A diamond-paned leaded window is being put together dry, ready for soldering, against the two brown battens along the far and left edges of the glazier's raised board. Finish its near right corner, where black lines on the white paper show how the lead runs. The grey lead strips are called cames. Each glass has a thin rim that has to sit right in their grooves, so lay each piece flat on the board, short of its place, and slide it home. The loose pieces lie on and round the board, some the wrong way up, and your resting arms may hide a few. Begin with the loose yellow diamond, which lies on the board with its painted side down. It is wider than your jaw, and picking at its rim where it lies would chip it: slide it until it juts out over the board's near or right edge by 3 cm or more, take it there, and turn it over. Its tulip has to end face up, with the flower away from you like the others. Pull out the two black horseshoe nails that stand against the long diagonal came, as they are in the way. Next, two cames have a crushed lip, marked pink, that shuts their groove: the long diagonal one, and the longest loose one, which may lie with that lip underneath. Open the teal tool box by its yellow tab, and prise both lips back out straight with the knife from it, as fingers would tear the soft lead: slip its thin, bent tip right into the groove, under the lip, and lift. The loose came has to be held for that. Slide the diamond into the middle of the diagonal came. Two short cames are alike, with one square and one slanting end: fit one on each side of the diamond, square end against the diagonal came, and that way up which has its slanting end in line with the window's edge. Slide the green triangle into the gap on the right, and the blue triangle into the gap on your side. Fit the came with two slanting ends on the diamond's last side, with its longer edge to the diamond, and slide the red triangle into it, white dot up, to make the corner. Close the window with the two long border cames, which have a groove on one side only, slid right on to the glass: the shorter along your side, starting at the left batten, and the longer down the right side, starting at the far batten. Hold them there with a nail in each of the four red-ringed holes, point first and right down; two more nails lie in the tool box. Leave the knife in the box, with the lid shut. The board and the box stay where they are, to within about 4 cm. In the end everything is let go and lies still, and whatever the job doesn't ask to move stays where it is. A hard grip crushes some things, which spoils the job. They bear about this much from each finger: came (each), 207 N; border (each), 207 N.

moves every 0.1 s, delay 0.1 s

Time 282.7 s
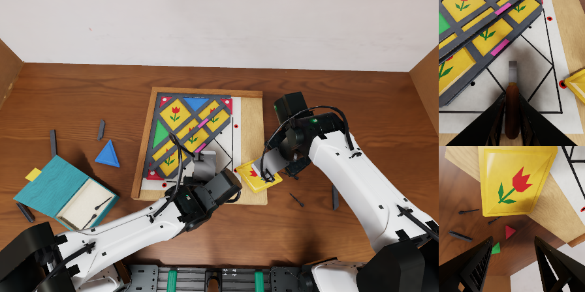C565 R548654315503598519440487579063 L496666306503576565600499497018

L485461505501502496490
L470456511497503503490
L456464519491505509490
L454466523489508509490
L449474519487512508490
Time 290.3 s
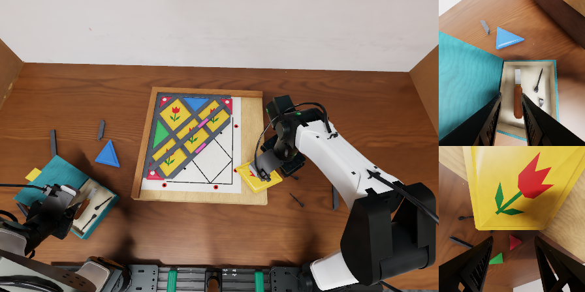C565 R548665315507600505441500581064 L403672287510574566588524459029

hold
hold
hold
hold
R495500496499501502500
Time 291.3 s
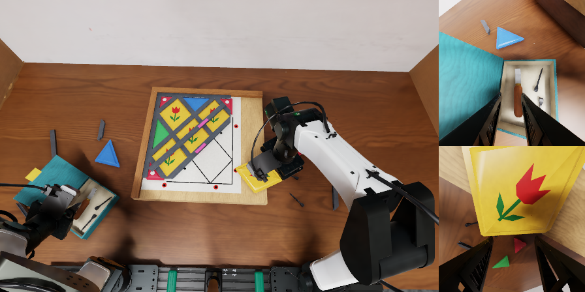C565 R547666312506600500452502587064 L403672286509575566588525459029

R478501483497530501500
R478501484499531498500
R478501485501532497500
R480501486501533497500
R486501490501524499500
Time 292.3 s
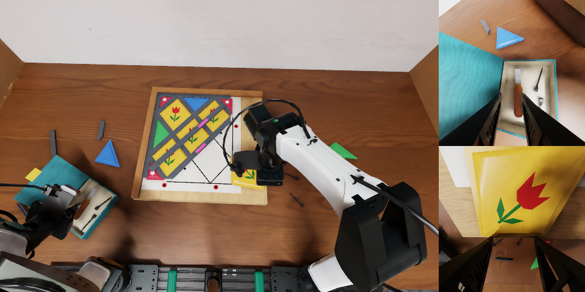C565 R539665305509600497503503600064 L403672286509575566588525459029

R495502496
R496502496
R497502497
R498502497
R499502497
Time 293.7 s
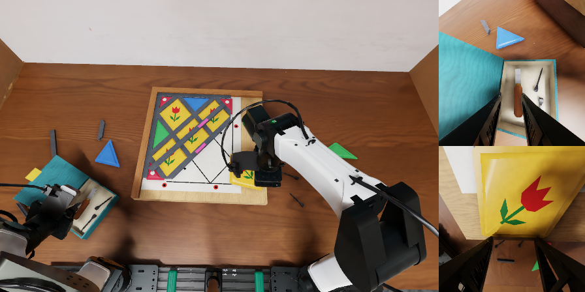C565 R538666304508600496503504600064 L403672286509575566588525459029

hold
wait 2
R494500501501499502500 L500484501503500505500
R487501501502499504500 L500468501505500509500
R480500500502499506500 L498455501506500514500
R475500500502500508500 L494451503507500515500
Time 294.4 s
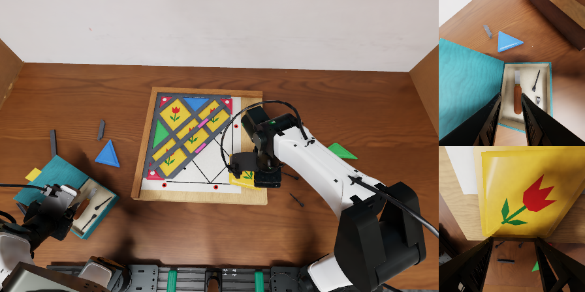C565 R537666304508600496503504600064 L404667286506574567586530459029

R470500500502500511500 L489447505507499516500
R469499500501501512500 L488447504507498515500
R469499497501511511500 L479455501502489505500
R466499495500520510500 L470463498498480494500
R467499493500529509500 L459475495494469483500
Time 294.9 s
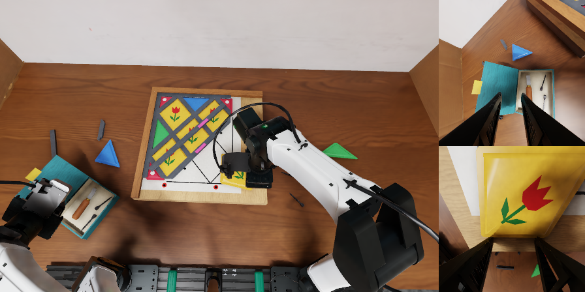C565 R530666304502600499505501600064 L403649286494569572582544464029

R470498495500534508500 L453485492492462476500
R476498499502537507500 L449492489491456473500
R478497503503538506500 L448495487491453473500
R479497505503539506500 L447494487491451475504
R477496505504539507500 L447495486491450476500
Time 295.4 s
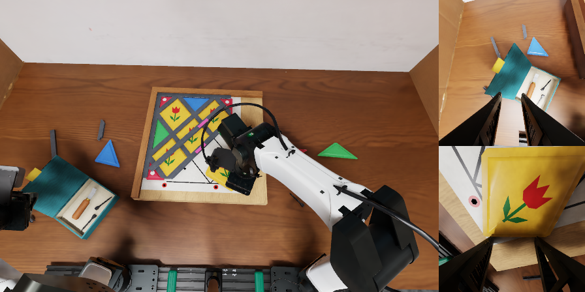C565 R518666301493600501545502589064 L386645285489581557599508507030

R485496505503529505500 L447499485491449478500
R493497505502519502500 L446503484491448479500
R499497507502511501500 L450514484492451482500
R500497507503506500500 L453523485492454485500
R500497507503504500500 L466530488494467491500
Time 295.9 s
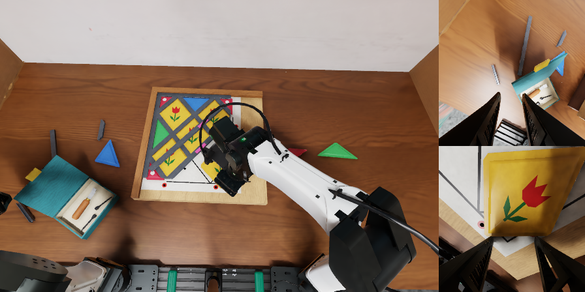C565 R514666300490599504563503578064 L371649282488590541582487555032

R500497507503504500500 L475533491496478497500
R500497507503503500500 L485537491498487499500
R500497507503502500500 L494545490497492497500
R501497506 L496547491497494497500
R501497505 L496546492497495498500
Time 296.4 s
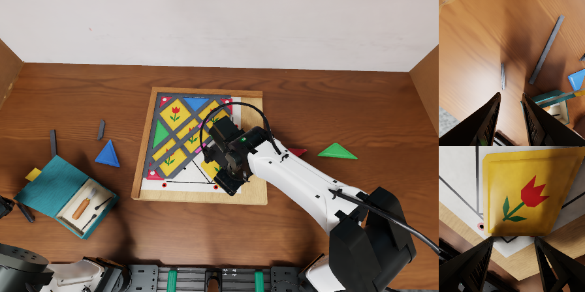C565 R513666300490599504565503576064 L365662282483592536569485570032

R501497504 L496532492497496498500
R501498504 L497518492497496498500
R501498503 L494507493498496500500
R501498503 L493505494498496500500
R500498502 L494505493498497500500
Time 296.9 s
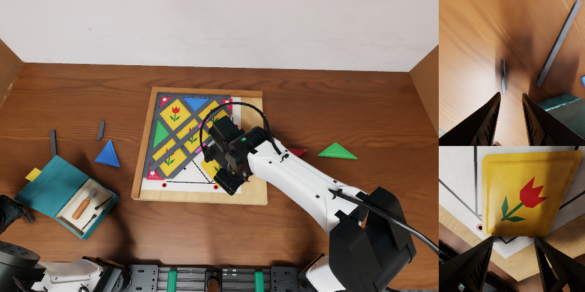C565 R513666301490599506565502576064 L365671281485592535568484571032

R500498501 L494505493498497500500
R499498501 L495504494498497500500
R499498501 L496503496
R499498501 L498501498
R499498501 L498500499
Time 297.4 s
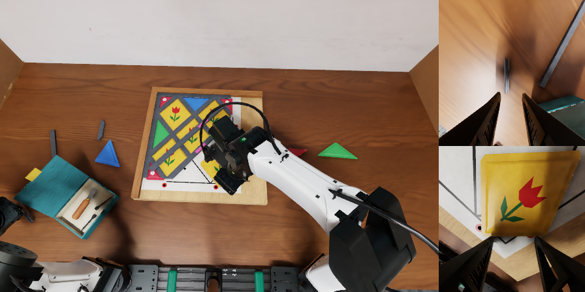C565 R514666301491599506565502576064 L364672280484593533566485573032

R499498500
R499498500
R499498500
R499498501
R499498501
L499499501
L499499501
hold
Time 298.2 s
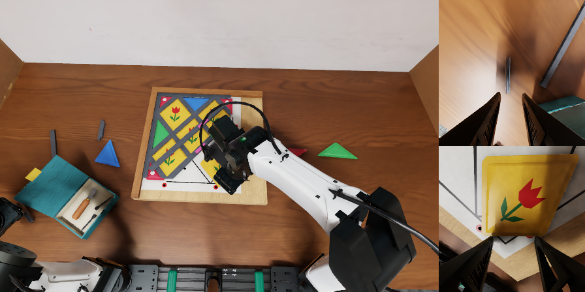C565 R513666302490599506565502576064 L364672279484593533566486574032

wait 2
R502499499496500496500
R504499498492500492500
R505503498489500488500
R507510497487500486500
R506512498491500489500
R504510500496500494500
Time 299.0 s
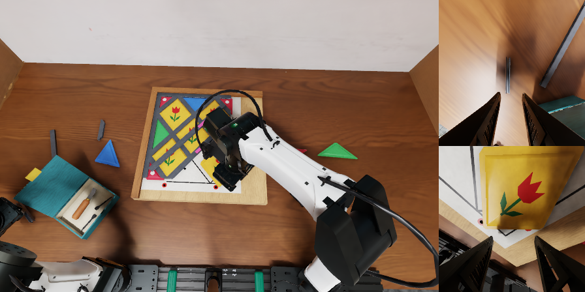C565 R514663301500600496565503576064 L364672279484593533566486574032

R504508499497500496500
R503508497497500496500
R503508498497500497500
R504509497497500496500
R503508497498500497500
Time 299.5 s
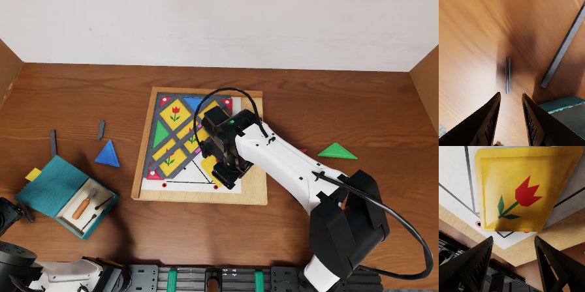C565 R515664302503600494565503576064 L364672279484593533566486574032

R502505498
R501503498
R501502497
R501502497
R501502498
R501502498
R501502498
R501502498
R501502498
R501502498
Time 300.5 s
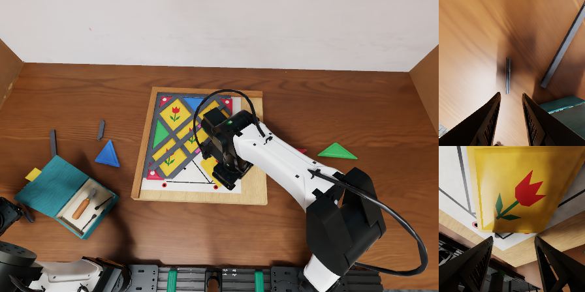C565 R515665302504600494565502576064 L364672279484593533566486574032

hold
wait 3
R494500504502500502500
R489501508504500505500
R485501510505500506500
R485500509504500506500
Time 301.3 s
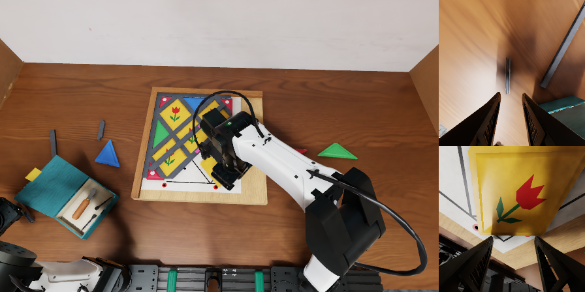C565 R514665302503600495565502576064 L364672279484593533566486574032

R485499509504500506500
R488499507503500505500
R488499507503500505500
R488499507503500505500
R487498508503500506500
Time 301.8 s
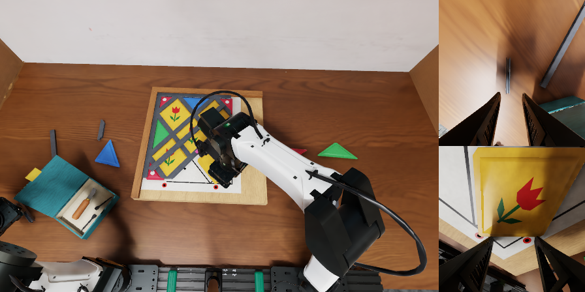C565 R511666305500600500565500576064 L364672279484593533566486574032

R487498508503500506500
R487498507503500506500
R489498505502500505500
R491498503501500504500
R493498502500500504500
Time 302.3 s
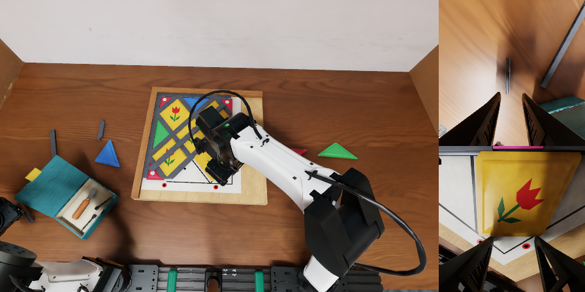C565 R509666307497600503566500575064 L364672279484593533566486574032

R493498502500500504500
R493498502500500504500
R493498502500500504500
R493498502500500503500
R495499502
R496499502
R497498502
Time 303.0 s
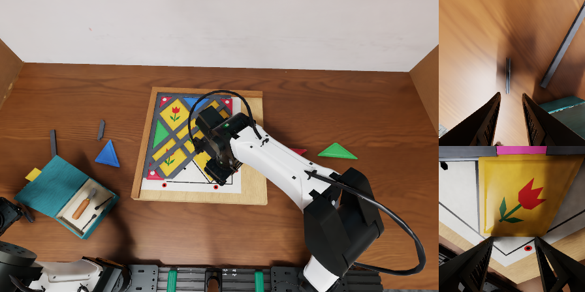C565 R508666307494600503566502575064 L364672279484593533566486574032

R498497502
R498497503
R498497503
R499498502
R499498502
R499498502
R499498502
R499498502
R499498502
R499498502
R499498502
R499498502
R499498502
R499498502
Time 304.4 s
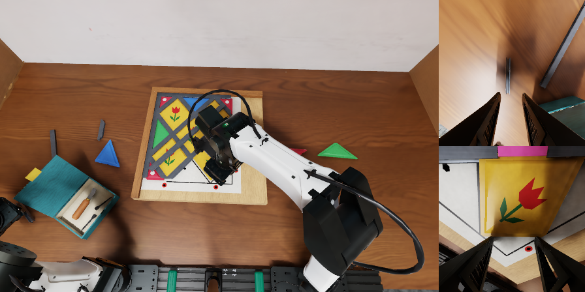C565 R507666307494600502566502575064 L364672279484593533566486574032

R499498502
R502496499
R506494496
R505477496506500504500
R505460496510500508500
R505463496510500507500
R506478495505500504500
R524500493499504499500
R539508495497509498500
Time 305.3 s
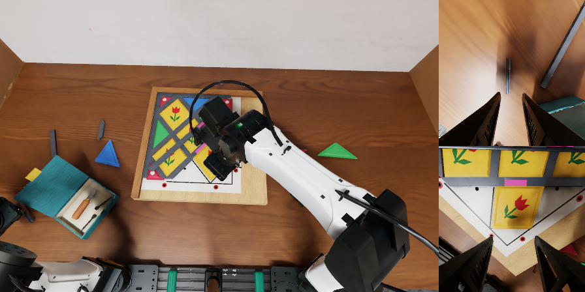C565 R506654308485598515565499576064 L364672279484593533566486574032

R552508496497512499500
R546506495497511499500
R545506493497510500492
R547508491497511500492
R555509490497513500495
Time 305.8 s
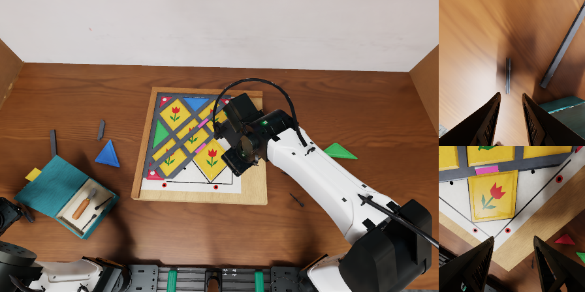C565 R519654311485597518575499566058 L364672279484593533566486574032

R543508489497510500500
R541508486497509500495
R544510485496510500495
R552510484496512500500
R540509484497509500500
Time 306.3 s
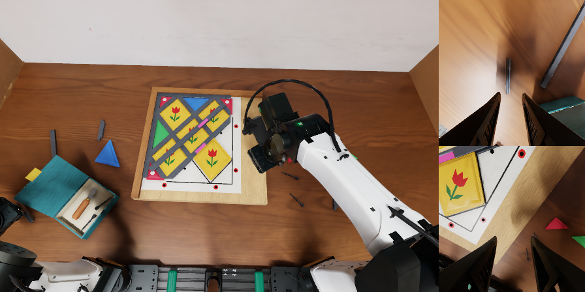C565 R535654312487597522585500552051 L364672279484593533566486574032

R538510482497508501494
R541511480497509501494
R549511478497512501500
R537510479497509501500
R535514478497509501495
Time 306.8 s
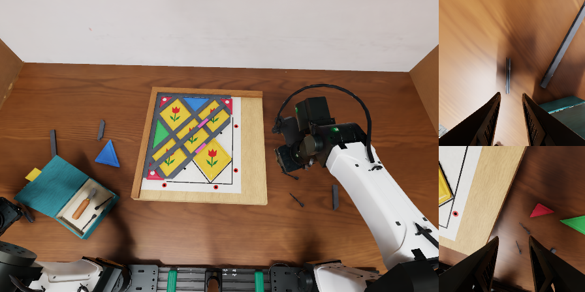C565 R551654312489596526593500538046 L364672279484593533566486574032

R536518476497509501495
R543521472496512501500
R531518475496508501500
R529520474497508501500
R531525473497509502500
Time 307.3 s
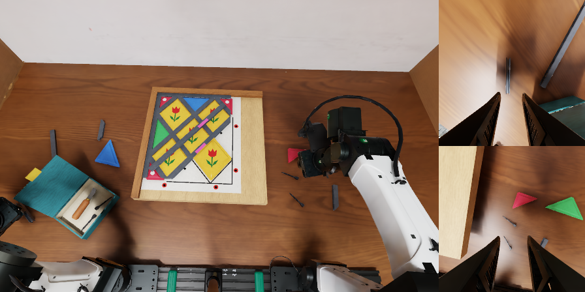C565 R565656309493595530597500523041 L364672280484593533566486574032

R537529469497511502500
R526525471496508502500
R523525469496508502500
R526525469498509502500
R530528466497511502500
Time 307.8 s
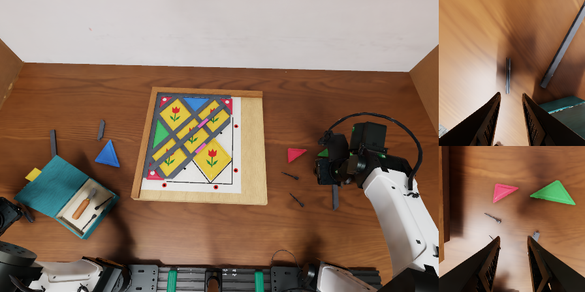C565 R579662305497594534600500509041 L364672280484593533566486574032

R521525469496508503500
R515524471497507503500
R512523472497506503500
R511522471496506503500
R507520473497505503500
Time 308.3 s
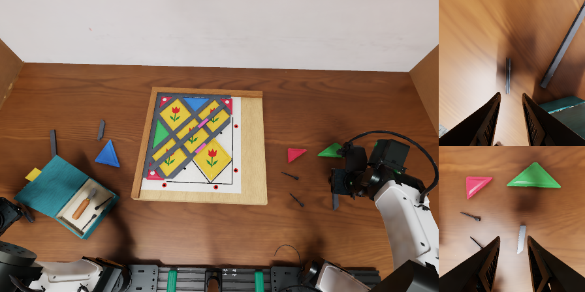C565 R590668300502593536600500495041 L364672280484593533566486574032

R504519475497504503500
R501518476496503503500
R500517478496502503500
R500517478497502503500
R499518477496503504500
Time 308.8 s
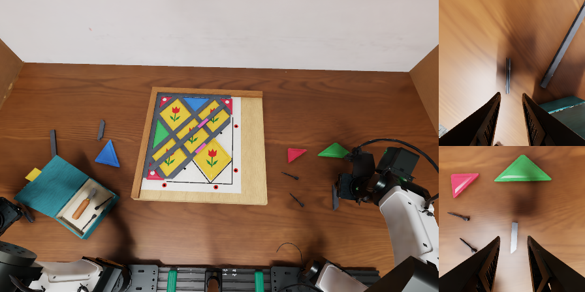C565 R595670298505593537599499490041 L364672280484593533566486574032

R498518477496503504500
R496517479496502504500
R494516480496501504500
R492515481496500504500
R491515482496500504500
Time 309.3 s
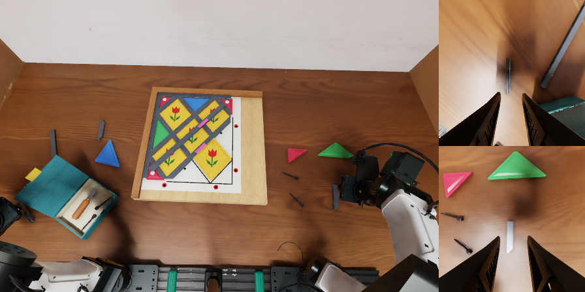C565 R597671296506592538599499487041 L364672280484593533566486574032

R491515482495500504500
R491515482495501504500
R493511485496501503500
R495506490498500502500
R498502495
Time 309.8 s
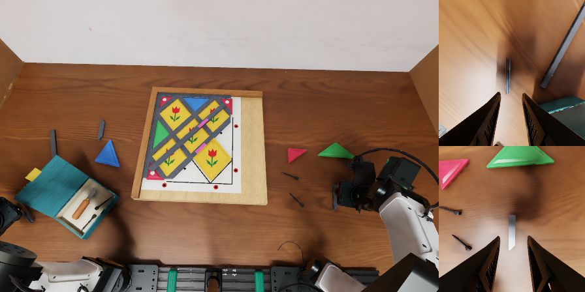C565 R595674293504594535599501487041 L364672280484593533566486574032

R499500498
R499501498
hold
hold
hold
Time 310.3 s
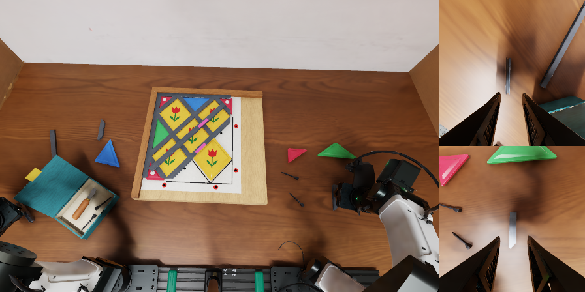C565 R595674292503594534599502487041 L364672280484593533566486574032

hold
R500509501500501500500
R499517502
R499521502499502500500
R498517500498502501500
R499515500498502501500
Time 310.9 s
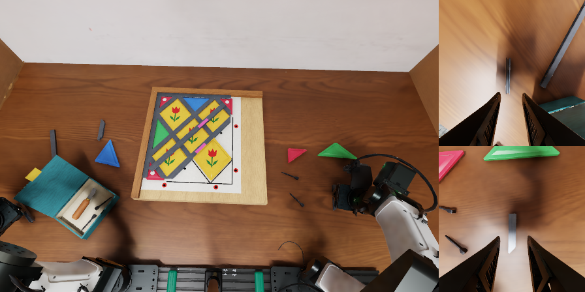C565 R595678292504593535599501487041 L364672280484593533566486574032

R500513501
R499515501
R499514500
R499513500
R499513500
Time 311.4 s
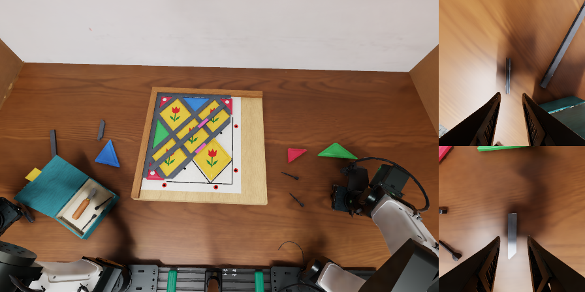C565 R595682292504593536599501486041 L364672280484593533566486574032

R499514500
R499511500
R499508500
R499505501
R499505501
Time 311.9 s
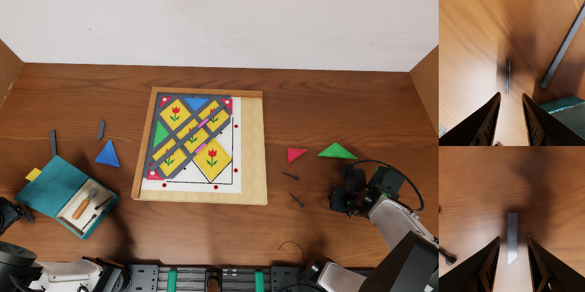C565 R595685292503594535599502486041 L364672280484593533566486574032

R499505501
R500504501
R499503500
R500502500
R500502500
R500502500
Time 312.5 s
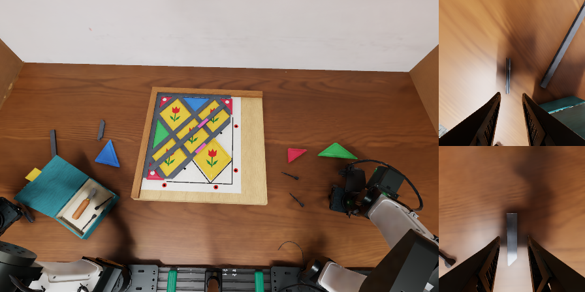C565 R595685292504594535599502485041 L364672280484593533566486574032

R499502500499500500492
R500502500499500500492
R499502500499500500484
R499502500499500500484
R499501499499500500484
R498500499499500500486
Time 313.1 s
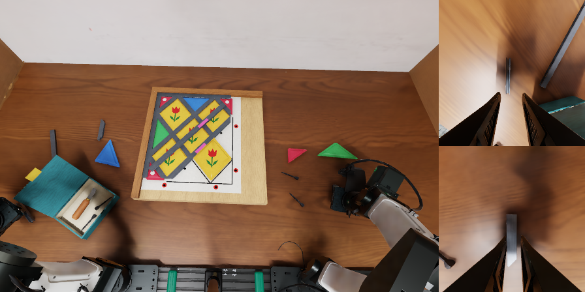C565 R595685292504594535599502484019 L364672280484593533566486574032

R499500499499500500489
R499500499499500500490
R499500499499500500494
R499500499499500500494
R499500499499500500494
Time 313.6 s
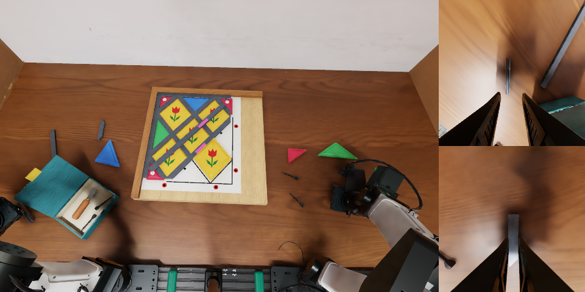C565 R595685292504594535599502484014 L364672280484593533566486574032

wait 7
R499485499505499496490
R500471500512499491490
R492457508513496490490
R484451518512493492490
R472451527506489497490
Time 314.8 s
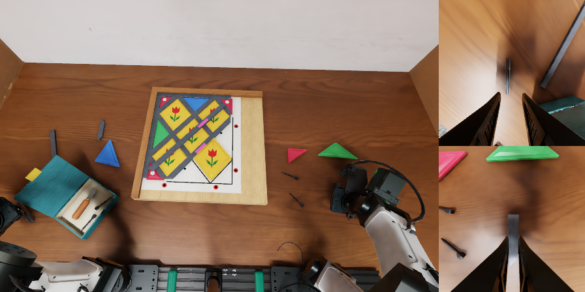C565 R592678292508590542599497487014 L364672280484593533566486574032

R470445538505488498490
R467440544506488498490
R464442542505488499490
R465457536503490500490
R467468532503492500490
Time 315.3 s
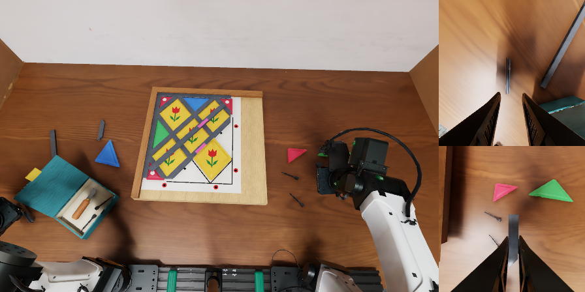C565 R575661303498591542599498510014 L364672280484593533566486574032

R468476528502492500490
R481481520502496500490
R480484521503495500490
R474486521502494500490
R465487525502491500490
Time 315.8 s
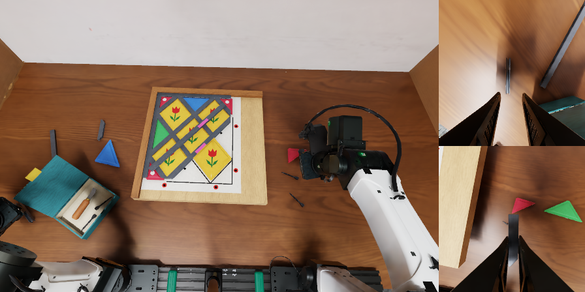C565 R563657311492592539598499522014 L364672280484593533566486574032

R475487521503494500490
R475487520503494500490
R471486521503493500490
R463486523502491501490
R473487519502494501490
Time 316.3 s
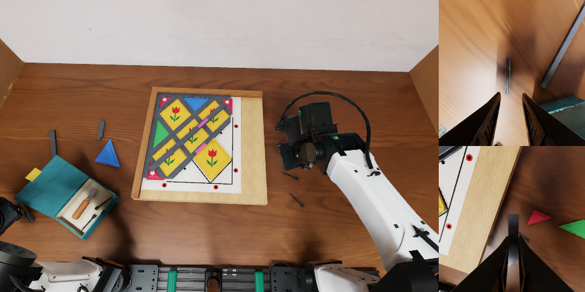C565 R549657317487593535594500535014 L364672280484593533566486574032

R472487518502494501490
R468487518502493501490
R460487520502491501490
R471488516503494501490
R470489516503494501490
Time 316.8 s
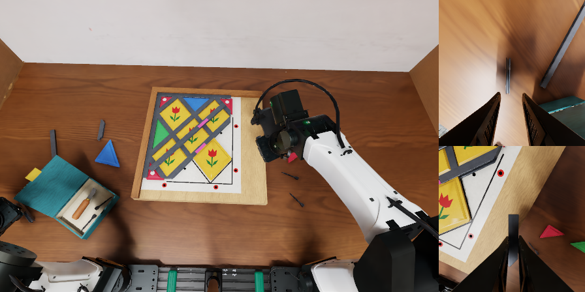C565 R535657321482594530589502546014 L364672280484593533566486574032

R467489516502493501490
R461490517502491501490
R470491514502493501490
R476494512502495501490
R479496511503496501490
